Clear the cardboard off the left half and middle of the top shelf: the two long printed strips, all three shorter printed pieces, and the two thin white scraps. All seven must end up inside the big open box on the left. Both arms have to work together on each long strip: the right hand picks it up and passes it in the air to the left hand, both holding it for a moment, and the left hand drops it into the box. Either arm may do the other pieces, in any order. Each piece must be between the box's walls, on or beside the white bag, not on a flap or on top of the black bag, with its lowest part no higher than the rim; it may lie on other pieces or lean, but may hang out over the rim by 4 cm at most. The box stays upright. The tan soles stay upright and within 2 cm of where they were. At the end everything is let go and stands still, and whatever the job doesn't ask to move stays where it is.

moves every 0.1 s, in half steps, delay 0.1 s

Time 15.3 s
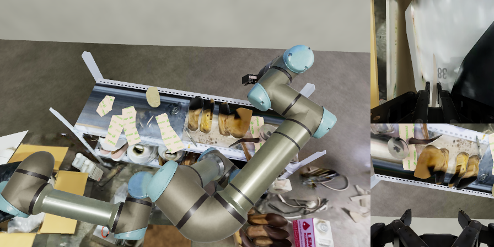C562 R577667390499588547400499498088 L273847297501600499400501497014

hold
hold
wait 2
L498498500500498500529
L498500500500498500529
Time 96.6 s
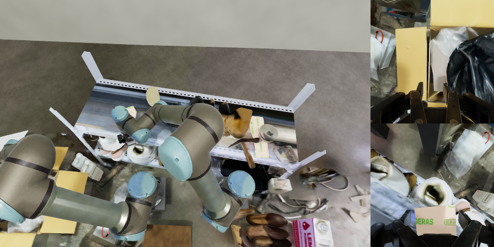C562 R429769364500600500406500466088 L286775296500600500400500499041

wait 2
R500496498
R500490498
R500490498
R498492500
R498494500
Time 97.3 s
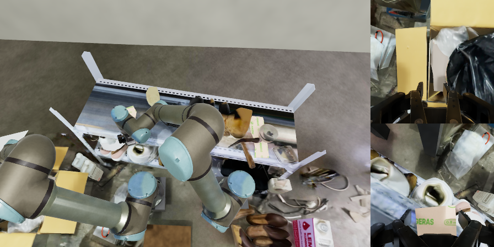C562 R430769363500600500406500466088 L286775296500600500400500499041

R498496500
R498496500
R498496500
R498496500
R498496500
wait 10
R500500500500500500478
R500500500500500500478
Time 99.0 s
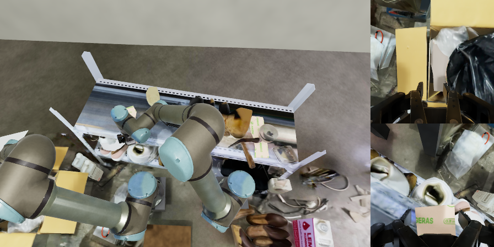C562 R429768363500600500406500466087 L286775296500600500400500499041

R500500500500500500479
R500500500500500500490
R500500500500500500490
R500500500500500500490
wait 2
R500488500 L515494510500500498508
R500474500 L529488521500500496508
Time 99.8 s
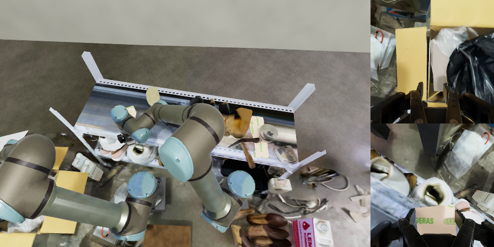C562 R429768363500600500406500466076 L286775296501600500400501499042

R500440504500502502490 L564474545499502490508
R503416508501502506490 L586464562501502488500
R510392531497510525490 L612454579500502484500
R518386552495516543490 L619452584500500484500
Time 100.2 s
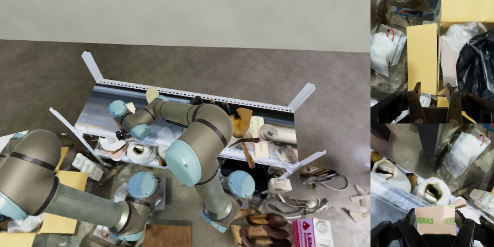C562 R430754365495600500406495468076 L300769306508600500400508499049

R527396571493522559490 L623450588500500482500
R527412577494524563490 L625448588500500482500
R530426579492524565490 L625448588500502482500
R527428577492524563490 L625448588500502482500
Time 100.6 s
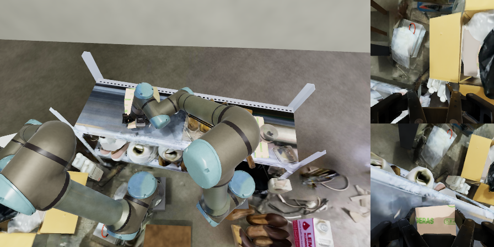C562 R434736379457590499411457482076 L323760321519598499402519500049

R526440563494520553490 L625450588500502482500
R521450554495516543490 L625450588500500482500
R514468535497512529490 L626448590500502482500
R511478525496508521490 L624446590500502480500
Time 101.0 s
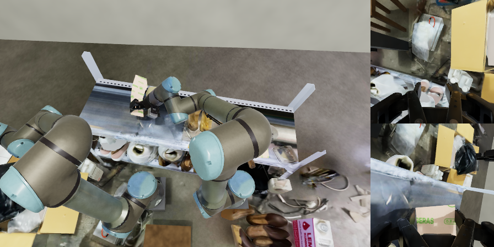C562 R438726389432573502427432493076 L346750337530595499405530500049

R505492511499504508490 L620444594500502480500
R505498505 L616444597500500482500
L611440601500500482500
L609438602500500482500
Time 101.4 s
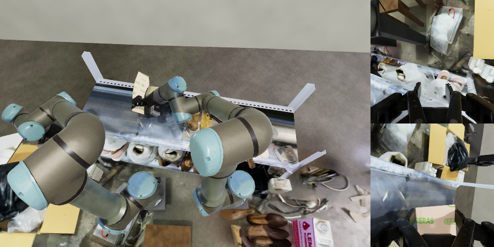C562 R439725390429571503429430495076 L368740355541591499409541501049

L601434607500502482500
L600434609500502482500
L592432612500502482500
L590430614500500480500
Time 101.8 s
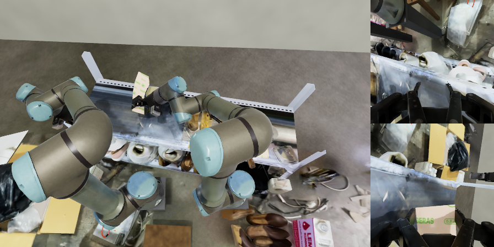C562 R439725390429571503429430495076 L386727374552586498414552501049

L587430616500500482500
L587432616500500482500
L585430617500502482500
L585430617498502480500
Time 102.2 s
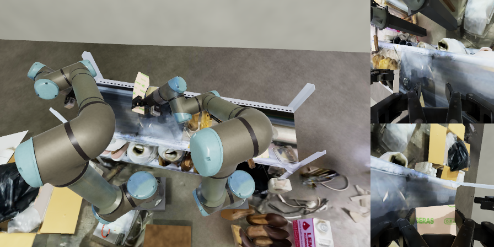C562 R439725390429571503429430495076 L401714396561579498421561501049

L586434614498502480500
L588440614498500482500
L589478584500500486500
L587514556499500492500
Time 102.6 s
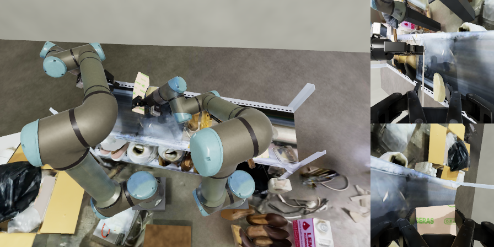C562 R439725390429571503429430495076 L417703416570572498428570501049

L567536522
L546528511
L520516500
L510508501
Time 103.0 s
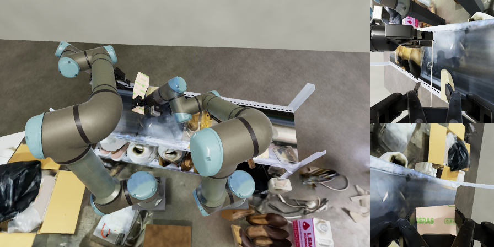C562 R439725390429571503429430495076 L426709418570571497429570501049

hold
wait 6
L510510499
L520520498
L540536497502500498500
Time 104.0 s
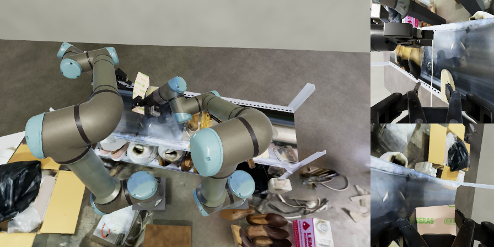C562 R439725390429571503429430495076 L429712418571571497429571501049

L550542498
L546538496
L532526498
L514510498
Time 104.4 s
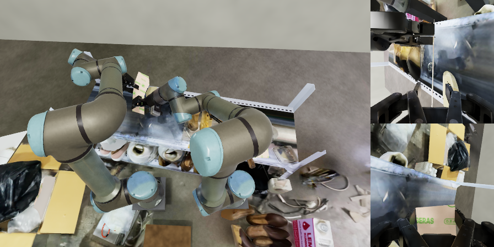C562 R439725390429571503429430495076 L436718418571570498430571501049

L506502499
hold
hold
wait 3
L500500500500500500460
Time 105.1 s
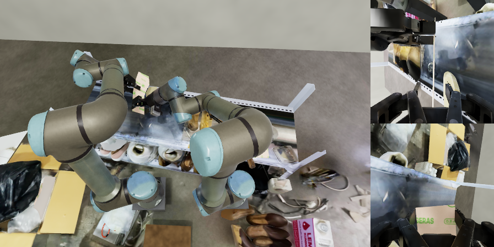C562 R439725390429571503429430495076 L437718418571570498430571502049

L500500500500500500460
L500500500500500500460
L500500500500502500469
L500500500500500500485
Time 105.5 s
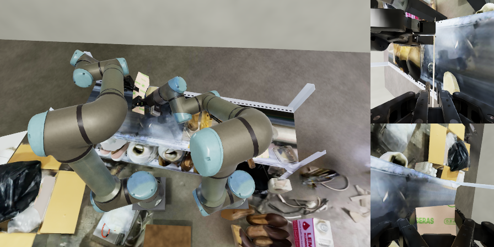C562 R439725390429571503429430495076 L437718418571570498430571502007

L498500502500500500492
hold
hold
hold
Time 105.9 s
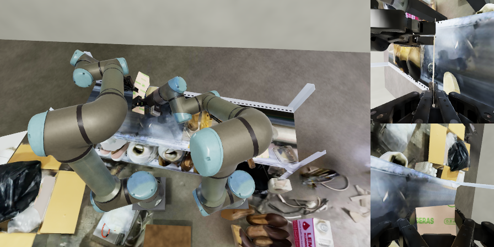C562 R439725390429571503429430495076 L437718418571570497430571502002

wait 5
R500500500498500500514
R500500500498500500512
R510488501500500500512
R520476502
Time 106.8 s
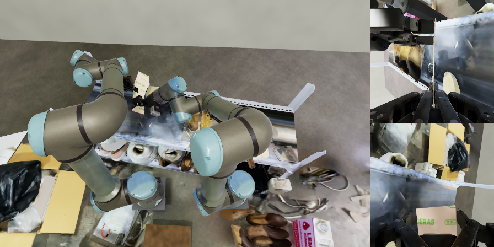C562 R439725390429571503429430495088 L437718418571570497430571502002

R552456500501502490500 L488488499
R574448497498502480500 L476476501
R586460498496504454500 L444460489500500504497
R581484500496506436500 L420452475501500506497
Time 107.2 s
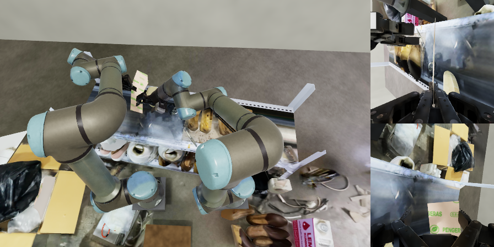C562 R451718390439579503421439497088 L433715418571570498430571502002

R572502499497506424500 L406482435500500514497
R566506498495506426500 L408516406500500520497
R552508498497506438500 L415548381499500526497
R544506499498506448500 L417550383501500526497
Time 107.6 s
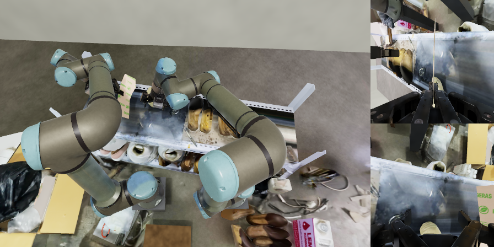C562 R464719389482598501402482502088 L415715403563578498422563502002

R530504498498504464500 L419554381501498526497
R520502500497502476500 L419554381501498524497
R506500499499500490500 L419554381499498526497
L417554383499500526497
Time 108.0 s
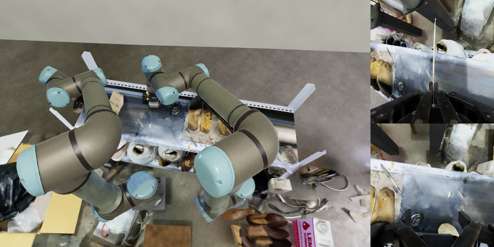C562 R468720389500600500400500504088 L401725381549587498413549501002

L414554388501500526497
L410558390501500524497
L407560394501500526497
L403560399499498526497
